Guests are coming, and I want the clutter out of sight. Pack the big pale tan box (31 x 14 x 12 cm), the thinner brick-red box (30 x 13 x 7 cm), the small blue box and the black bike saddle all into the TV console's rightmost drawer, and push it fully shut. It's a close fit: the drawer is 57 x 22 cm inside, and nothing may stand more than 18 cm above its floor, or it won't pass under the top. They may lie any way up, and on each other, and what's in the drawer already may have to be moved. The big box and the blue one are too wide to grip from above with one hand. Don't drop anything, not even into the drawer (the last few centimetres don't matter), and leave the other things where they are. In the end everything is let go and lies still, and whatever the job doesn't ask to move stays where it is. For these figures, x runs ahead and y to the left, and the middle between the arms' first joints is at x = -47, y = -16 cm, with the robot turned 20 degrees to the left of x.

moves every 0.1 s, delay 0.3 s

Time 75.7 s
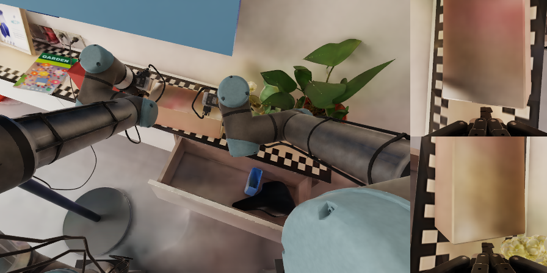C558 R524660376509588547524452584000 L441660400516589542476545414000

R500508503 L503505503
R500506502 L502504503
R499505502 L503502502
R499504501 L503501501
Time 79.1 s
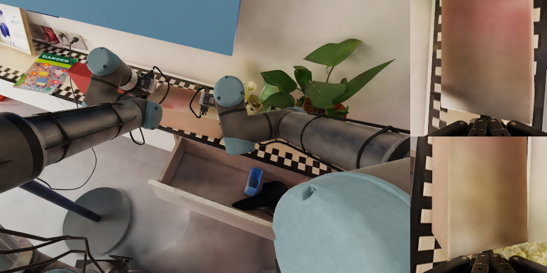C558 R522661378510588547524452584000 L444662400515589542476545414000

R498494500 L503491500
R499497500 L503494500
R499498500 L503496500
L503497500
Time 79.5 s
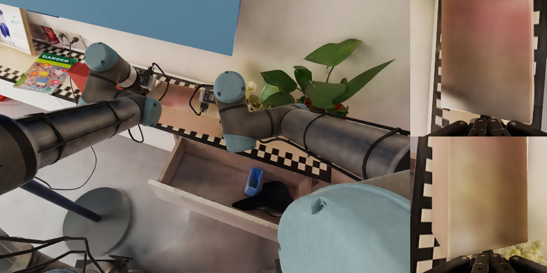C558 R522658378510588547524452584000 L444658400515589542476545414000

L503497501
L503498501
L503498501
L503498500
L503498500
L503498500
L503498500
L503498500
L503498500
R501500495 L505498495
R503500489 L507498491
R505500484 L509498486501501500500
R506500480 L510499483
R507500479500501500500 L511498481
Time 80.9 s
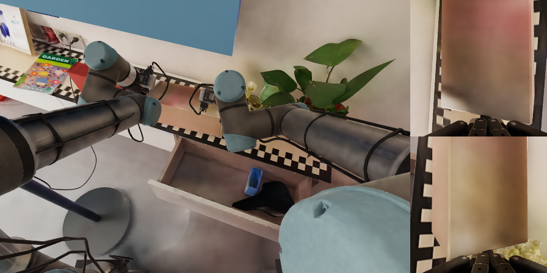C558 R522658378510588547524452584000 L444658400515589542476545414000

R507500478 L511498480501502500500
R507500478 L512498480
R507500477 L512498480
R507500477 L512499480
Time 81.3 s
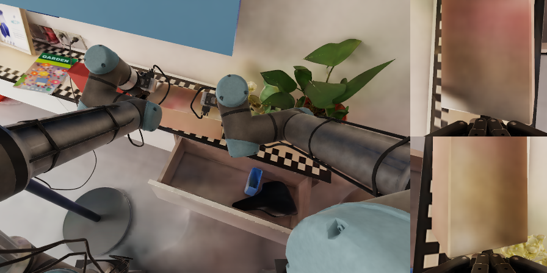C558 R524658373510588547525452584000 L445658396515589543475545414000

R507500477 L512499480
R507500477 L512499480
R507500478500501500500 L512499480500501499500
R508500478 L511498480
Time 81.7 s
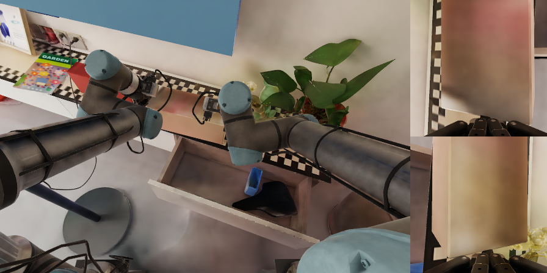C558 R525657368511588547525452584000 L447658392515589543474545415000

R508501478 L511498480
R508501477 L512498479500502499500
R508501477 L512498479
R507500477500501501500 L512498479
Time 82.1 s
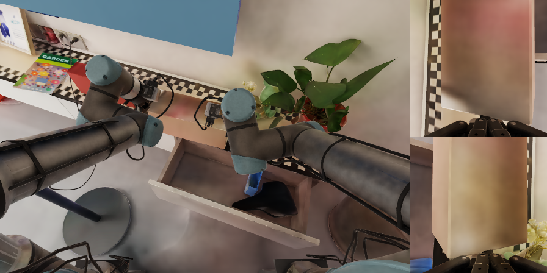C558 R527657362511588547526452584000 L449658386516589542474545415000

R507500477 L512499480
R507500477 L511499480
R507500477 L511499480
R507500477 L512499480500502499500
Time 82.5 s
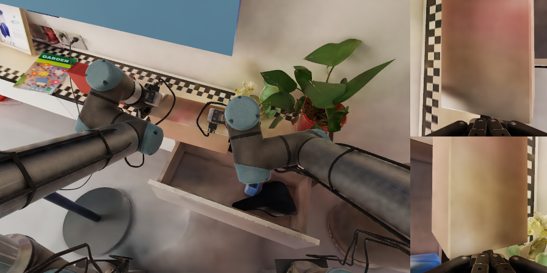C558 R529657357511588546526452584000 L452658381516589542473545415000

R507501478500501500500 L512498480
R507501478 L512498479
R507501478 L512498479
R507501477 L512498479
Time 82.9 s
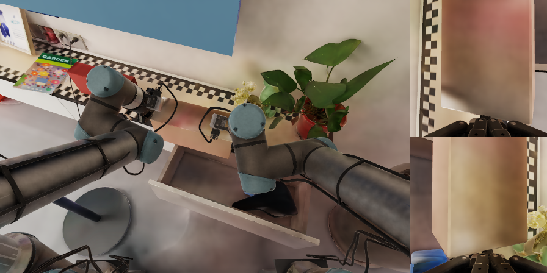C558 R531657351511588546527452584000 L453658376517589542473545415000

R507500477 L512499479
R508501477 L511499480
R508501477500501500500 L511499480501502500500
R508501477 L511499480
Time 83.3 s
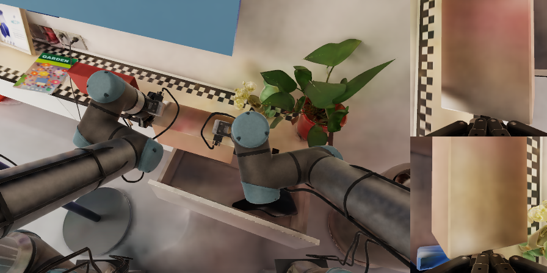C558 R532657346512588547528452583000 L456658371517589542472545415000

R507501477 L511499480
R508501477 L512498480
R508501477 L511498479
R508501477499501500500 L511498479
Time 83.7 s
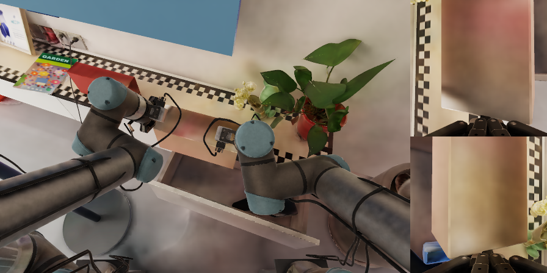C558 R534657341512588547528452583000 L458658367517589542471545416000

R508501477 L511499479
R507501477 L511499479500501499500
R507501477 L511499479
R507502477 L511500480
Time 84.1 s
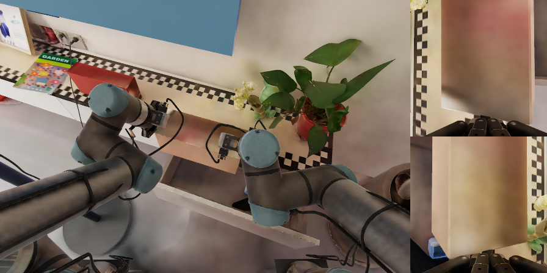C558 R536657335513588546529452583000 L460658362517589542471545416000

R508503478500501500500 L511501480
R508505480 L512503482500502499500
R508506482 L512504484
R508509484 L512507486
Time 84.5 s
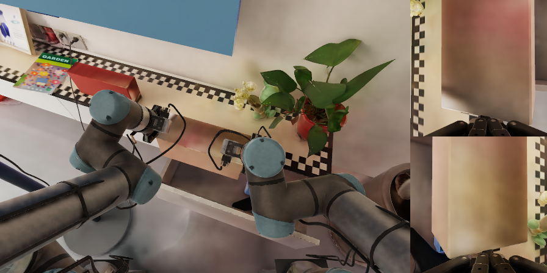C558 R538657330513588546529452583000 L462658357518589542471545416000

R509511487 L512509488
R508513490 L511511491
R508515492 L511512493
R507513495 L510512495
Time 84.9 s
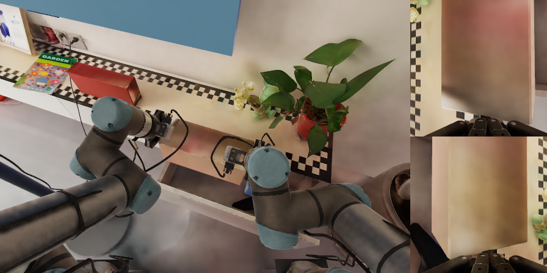C558 R540658326514588546530452583000 L464659353518589542470545416000

R506513496 L509512497
R505513497 L509512498
R505513498 L508511498
R504512498 L507510498
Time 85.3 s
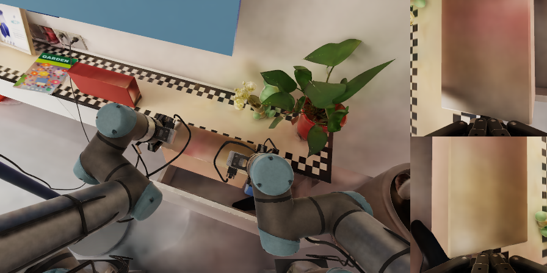C558 R542662324514588546530452582000 L466662352519589542470546416000

R504511499 L507509498
R504511499 L507509499
R503510499 L506508499
R503509499 L506507499
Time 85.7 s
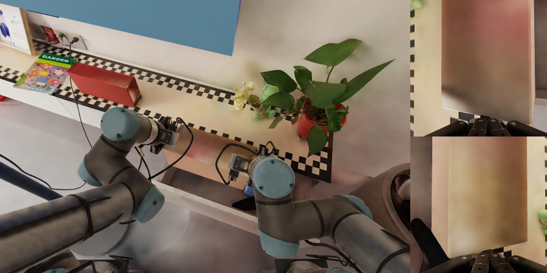C558 R543664324514588546530452582000 L467665351519589542470546416000

R502508499 L506506499
R502508499 L505506499
R502507499 L505505499
R501506499 L505504499
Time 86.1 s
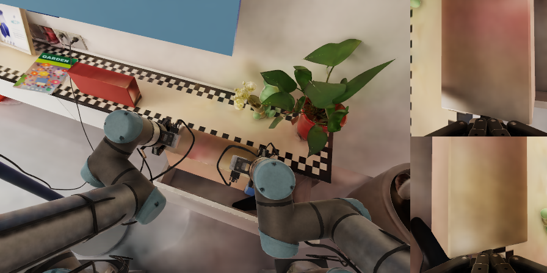C558 R544666324514588546530452582000 L468666351519589542470546416000

R501506499 L504504499
R501505499 L504504499
R501505499 L504504499
R501505499 L504504499
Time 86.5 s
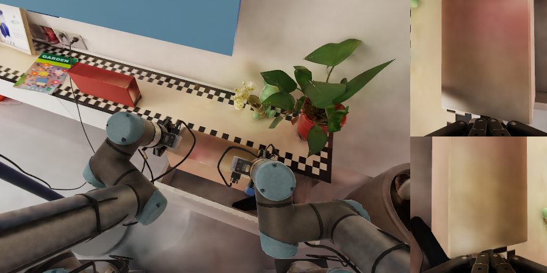C558 R545667323514588546530452582000 L469668351519589542470546416000

R501505499 L504503499
R501505499 L504503499
R501505499 L504503500
R501505499 L504503500
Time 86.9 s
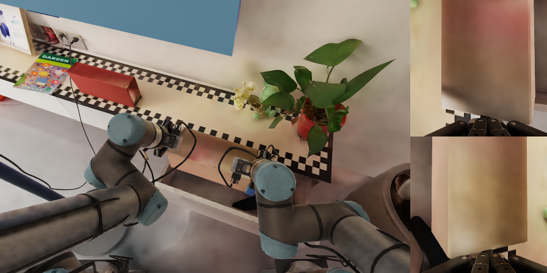C558 R545668323514588546530452582000 L469669351519589542470546416000

R501506499 L504504500
R501506499 L504504499
R501505499 L504503499
R501504499 L504502499
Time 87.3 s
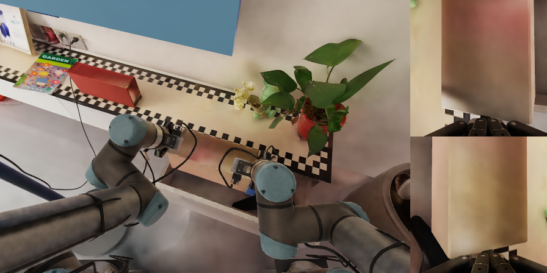C558 R546669323514588546530452582000 L469670351519589542470546416000

R500503499 L503501499
R500502499 L503500500
L502500500
L502500500
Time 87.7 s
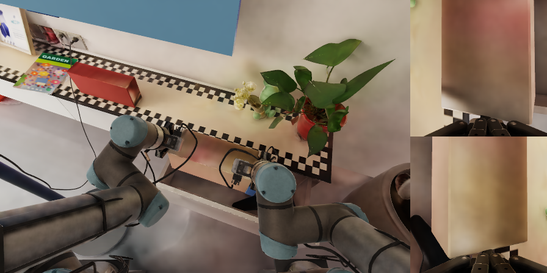C558 R546670323514588546530452582000 L470670351519589542470546416000

L502499500
L502499500
L502499500
L502499500
L502499500
L502499500
L502499500
L502499500
R499507500 L503505500
R499513501501500500500 L503511500
R499518501 L503517501502500499500
R499522501502500500500 L503520501
R499524500503500500500 L503522501503500499500
R500525500 L503523501503500499500
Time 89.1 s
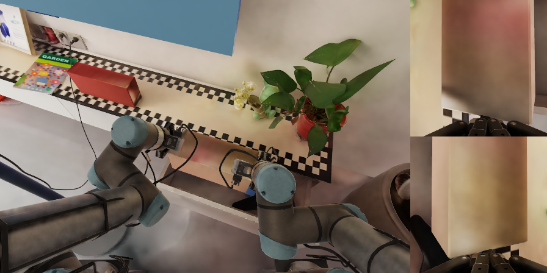C558 R546672323514587547530452582000 L470672351519589542470546416000

R500525500503500499500 L503524501503501499500
R500525500 L503524501503501498500
R500525500503500499500 L502524500503501498500
R500525500 L502524500503501498500
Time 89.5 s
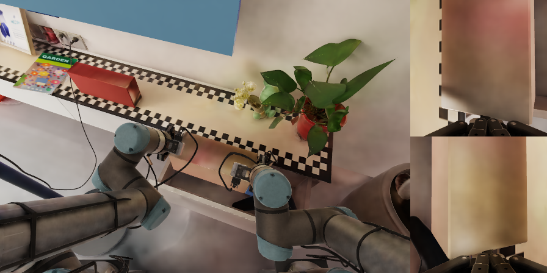C558 R546677324514586548530450581000 L470677351519588544470548417000

R500525500503499499500 L502524500503500499500
R500525500 L502524501503500499500
R500525500503499499500 L503524501503500499500
R500525500 L503524501503500499500
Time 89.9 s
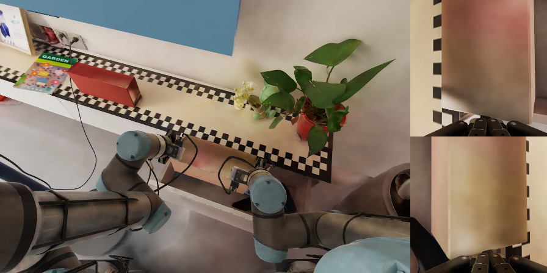C558 R546683324515585551530447580000 L470684351520586546471550419000

R500525500503500499500 L503524501503500498500
R500525500 L502524501503501498500
R499526500503500499500 L502523501503501498500
R499526500 L502523501503501499500
